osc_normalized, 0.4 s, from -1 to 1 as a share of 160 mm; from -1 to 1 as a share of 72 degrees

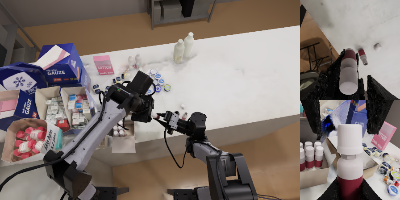R 327 -44 150, 39 91 -13, 90 -35 25, 21. L 320 -14 207, 12 -36 -92, 97 -16 19, 45. Camera 52 -23 878, 44 1 -90, 3 -100 0

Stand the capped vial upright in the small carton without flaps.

[0.000, 0.000, 0.000, 0.000, 0.000, 0.000, 0.77, 0.000, 0.000, 0.003, -0.004, 0.001, 0.002, 0.24]
